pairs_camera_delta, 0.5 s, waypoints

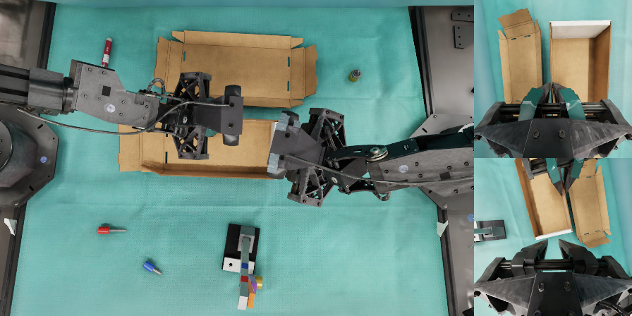R 92 -11 589, -42 -12 90, 25 -97 -2, 25. L -43 -79 643, 42 -5 90, -4 100 7, 2. Camera 684, 2 -20 -98

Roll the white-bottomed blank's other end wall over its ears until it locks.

R: position x=-19 y=+1 z=-2 rotation rx=-3.5 ry=+0.1 rz=-11.0 grip=+1 | L: position x=-6 y=+9 z=+27 rotation rx=-13.3 ry=-0.3 rz=-1.2 grip=-2
